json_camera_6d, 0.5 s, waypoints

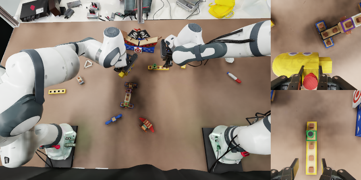R 213 -198 963, -22 30 93, 4 -95 32, 50. L -81 -147 907, 6 31 95, -57 79 -22, 31. Camera 946, -4 -32 -95
{"right": {"position": [0.213, -0.198, 0.963], "rotation": [-0.975, -0.105, -0.197, 0.038, -0.948, 0.316], "gripper": 0.050}, "left": {"position": [-0.081, -0.147, 0.907], "rotation": [0.821, 0.524, -0.228, -0.568, 0.792, -0.223], "gripper": 0.031}}

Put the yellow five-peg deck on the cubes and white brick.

{"right": {"position": [0.213, -0.198, 0.963], "rotation": [-0.975, -0.105, -0.197, 0.039, -0.948, 0.317], "gripper": 0.050}, "left": {"position": [-0.031, -0.088, 0.873], "rotation": [0.983, 0.157, -0.094, -0.179, 0.932, -0.316], "gripper": 0.000}}
